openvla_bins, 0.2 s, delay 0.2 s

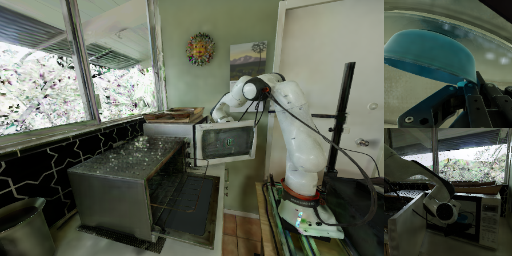R 26 119 1088, -85 51 14, 15 48 -86, 7. Camera 477, -4 -97 -23

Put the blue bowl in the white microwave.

128 132 129 127 128 129 0
